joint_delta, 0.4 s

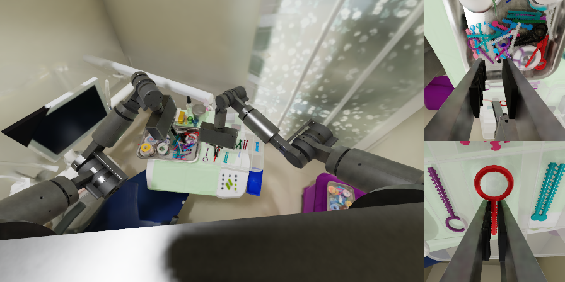R joints 146 -95 -115 -38 23 103 59, 482 -54 26, -21 8 -97, -36 -93 0, 6. L joints 40 94 -52 -72 -33 114 -135, 530 132 140, -4 -16 -99, 96 -28 0, 15. Torso joints 363. Base. Head -5 58. Camera 64 -6 819, 53 -4 -85, -8 -100 -1

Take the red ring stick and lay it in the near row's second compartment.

R500499499513500489496498 L500500500500500500500499 B500500500 E501499
